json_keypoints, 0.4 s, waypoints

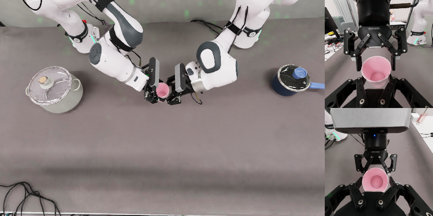R 455 -1 218, 0 57 -82, 100 0 0, 89. L 453 -1 189, 0 -82 -57, -100 0 0, 69. Camera 802 32 935, -35 -4 -94, 0 100 -4
{"right": {"points": [454.6, -69.7, 316.4, 400.5, -0.9, 218.0, 509.0, -1.3, 217.9]}, "left": {"points": [453.8, 96.8, 258.0, 409.1, -1.3, 189.1, 497.8, -1.6, 189.1]}}

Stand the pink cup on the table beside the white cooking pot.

{"right": {"points": [455.6, -69.5, 316.3, 427.1, -1.1, 217.8, 483.7, -1.2, 217.6]}, "left": {"points": [454.6, 98.5, 256.9, 430.1, -0.1, 188.4, 479.2, 0.0, 188.4]}}
